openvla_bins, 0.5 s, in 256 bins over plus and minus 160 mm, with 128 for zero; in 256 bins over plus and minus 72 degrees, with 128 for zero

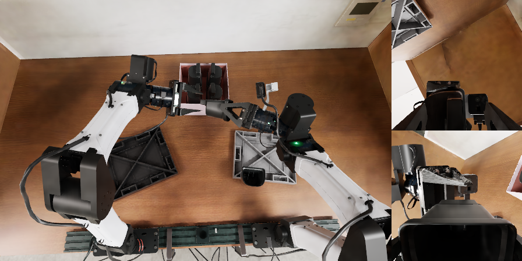R 90 -64 612, -89 -32 32, 35 -5 94, 76. L 7 -87 650, 93 8 35, 12 -99 -11, 49. Camera 794, -1 -37 -93

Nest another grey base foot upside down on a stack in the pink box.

128 129 128 128 129 128 184 147 134 121 126 128 130 86
